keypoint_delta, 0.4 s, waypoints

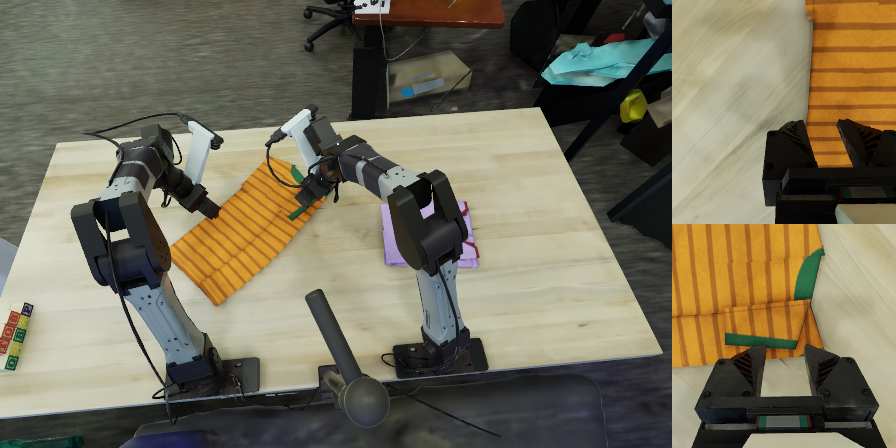R -69 805 541, -34 90 28, 64 1 77, 47. L -343 801 499, 19 97 16, 76 -4 -65, 39. Camera 851, -1 87 48, 100 1 0

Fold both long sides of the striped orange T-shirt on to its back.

R499499500496499497501499504 L503508505499501500492498506
